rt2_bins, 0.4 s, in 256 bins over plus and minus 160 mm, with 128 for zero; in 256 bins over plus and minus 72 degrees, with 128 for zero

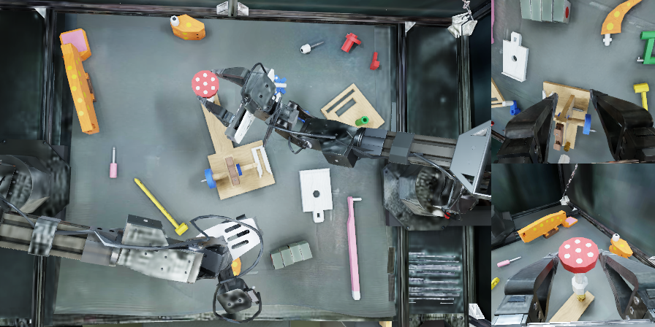R 197 43 175, 44 87 -22, 88 -46 -6, 51. L -87 -15 141, 3 -33 -94, -41 86 -31, 42. Camera 10 10 846, 5 -6 -100, 1 -100 6

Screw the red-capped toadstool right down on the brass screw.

0 128 128 128 128 128 128 214 162 138 140 148 108 123 84
